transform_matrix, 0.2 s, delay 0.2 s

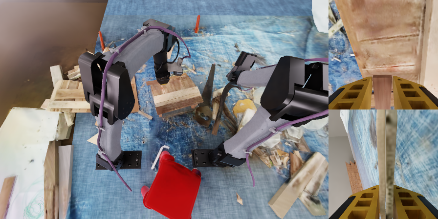R 485 -456 106, 60 -65 -47, -32 35 -88, 11. L 391 11 140, 0 -9 -100, -99 -14 2, 23. Camera 56 20 596, 34 -2 -94, -2 -100 1
right matrix: -0.737 -0.318 0.596 0.485 -0.675 0.351 -0.649 -0.456 -0.003 -0.881 -0.473 0.106; gripper: 0.011
left matrix: 0.139 -0.990 -0.004 0.391 -0.986 -0.138 -0.091 0.011 0.089 0.017 -0.996 0.140; gripper: 0.023

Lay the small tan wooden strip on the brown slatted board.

right gripper: 0.000
left matrix: 0.310 -0.947 -0.082 0.404 -0.948 -0.301 -0.106 -0.019 0.076 0.111 -0.991 0.101; gripper: 0.000
